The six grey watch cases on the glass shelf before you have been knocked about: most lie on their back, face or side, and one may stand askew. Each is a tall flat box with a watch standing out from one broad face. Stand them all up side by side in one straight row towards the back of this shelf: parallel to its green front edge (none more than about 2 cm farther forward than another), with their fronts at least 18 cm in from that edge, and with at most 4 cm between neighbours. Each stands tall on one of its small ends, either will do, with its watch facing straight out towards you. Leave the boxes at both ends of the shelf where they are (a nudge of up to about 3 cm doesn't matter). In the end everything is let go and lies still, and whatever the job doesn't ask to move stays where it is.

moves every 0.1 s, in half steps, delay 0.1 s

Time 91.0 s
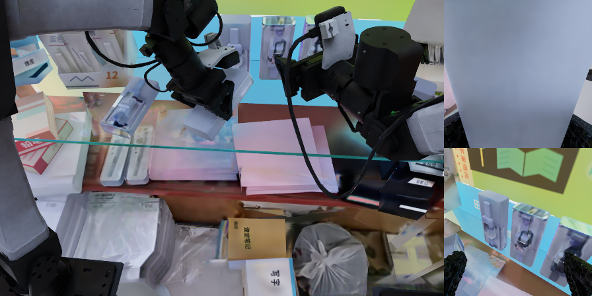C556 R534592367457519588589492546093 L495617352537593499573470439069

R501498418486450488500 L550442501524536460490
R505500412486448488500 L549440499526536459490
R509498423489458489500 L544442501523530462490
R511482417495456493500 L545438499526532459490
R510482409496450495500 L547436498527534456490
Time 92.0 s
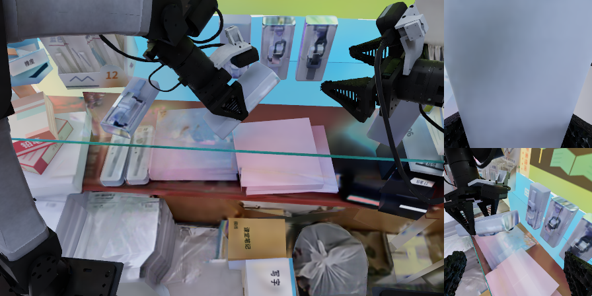C556 R545584345424529558559495580093 L505612350559581492537465414069

R512470404508448508500 L546434490528536454490
R509476416507458506500 L539438490526530459490
R508478425506462510500 L540438488525532457490
R502484428506464515500 L543436484527536454490
R494500459497472514500 L547434478529540449490
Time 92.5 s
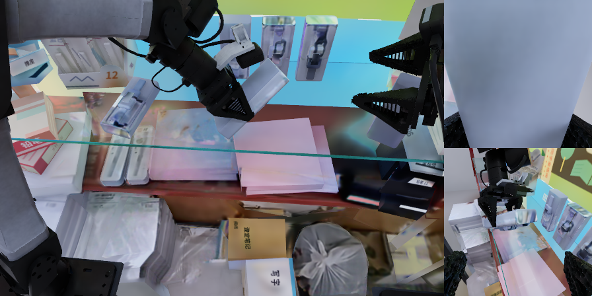C556 R551580336413526543543494590093 L510609348568572488517468407069

R487518490489480511500 L547438476529540449490
R478522500489486509500 L539446479525534455490
R471516497490488506500 L537448480524532458490
R467506494493488505500 L534452482520530459490
R465510495493488505500 L533458480519528462490
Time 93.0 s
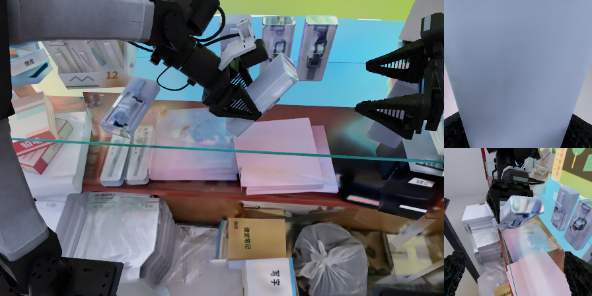C556 R550584335410524535537501593093 L514605346577562482496477403069

R472512494493492503500 L528464480514526466490
R476512495494494502500 L527470480513524469490
R480512493494494502500 L527474480513524469490
R482516492494494500500 L527476482513524469490
R485518491494496500500 L527476482511522469490
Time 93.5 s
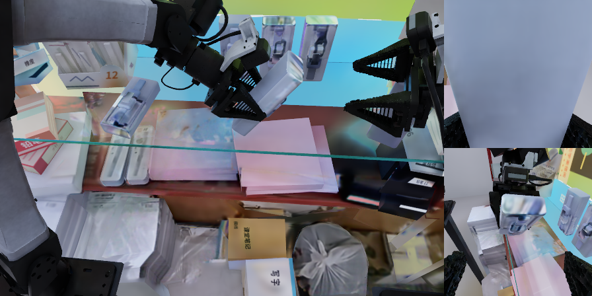C556 R547584336408524531533503594093 L517603344580555476482484403069

R489514489494496500500 L525476483510520472490
R491512489 L522476486509518475490
R491512489 L519474488507514475490
R491512489 L516474491506512478490
R493512488 L515472494507510480490
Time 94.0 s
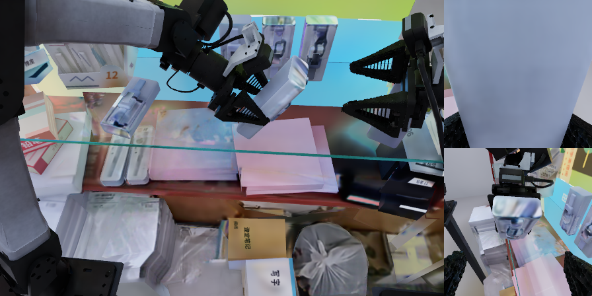C556 R546585336408524530532504595093 L519603342581551472475488404069

R496512491 L515474494505508481490
R498508494 L513476495503508481490
R498504496 L511478495502506484490
R498502496 L507486495502504488490
L503492497501502493490
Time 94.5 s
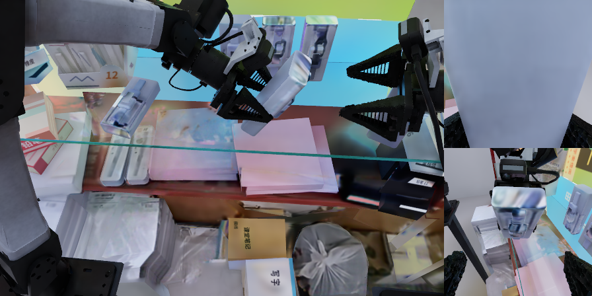C556 R545586335407524529531506595093 L521601342584546470471492405069

L501498497
hold
hold
hold
hold
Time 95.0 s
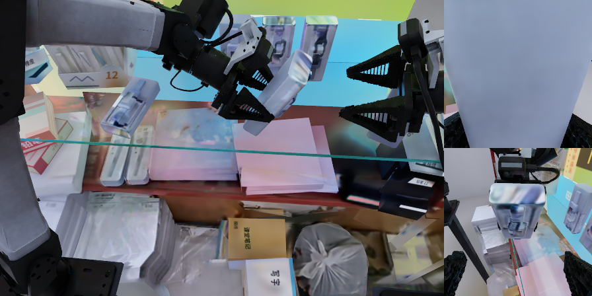C556 R545586335407524529531506595093 L522600341585544470469494405069

hold
R493500509502502499500
R487500516504504498500
R471500523504504498500
R458494528506504500500
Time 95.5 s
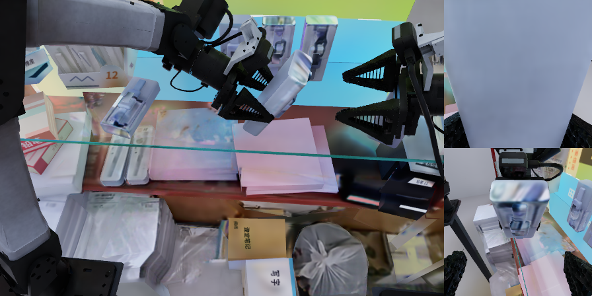C556 R543588334407525528531509595093 L521600341585544470469494405069

R461490527509504501500
R471490525507504501500
R488488524507506501500
R497488523509506501500
R501488519509504501500
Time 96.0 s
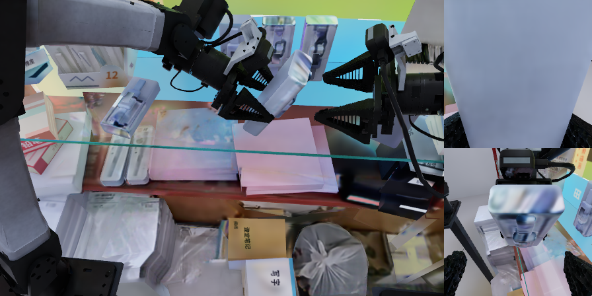C556 R536588335407526527530509595093 L521600341585544470469494405069

R502490516509504501500
R502490514507502501500
R502490514507502501500
R494490518507504501500
R489488520506504500500
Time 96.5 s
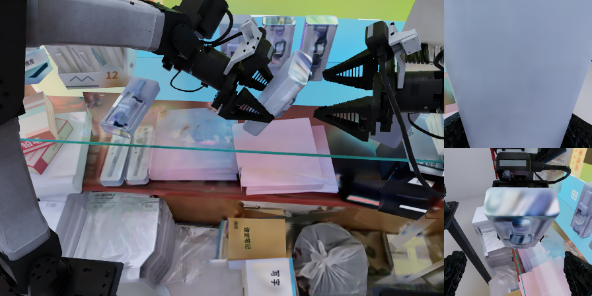C556 R536588337408525528531508595093 L521600341585544470470493405069

R472488522504504500500
R463490522
R464488523
R471486523504504500500
R477484523506504500500
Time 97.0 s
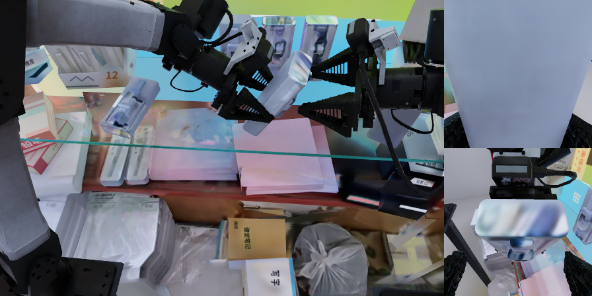C556 R530588338408526528531508595093 L521600341585544470470493405069

R479482522507504501500
R481478521507502501500
R482476520507502501500
R486476519509502501500
R486474519509502501500
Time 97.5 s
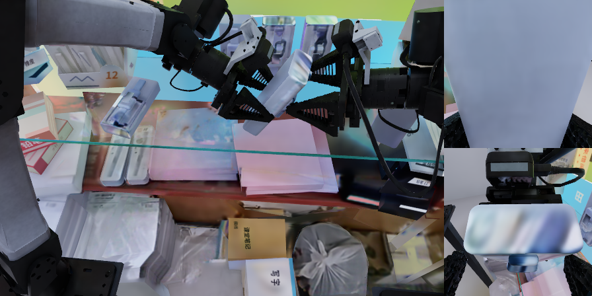C556 R527589339408527528531510594093 L521600341585544470470494405069

R483472518509500501500
R486472519509500501500
R490474517510500502489
R496476517510502502489
R497476514510502502493
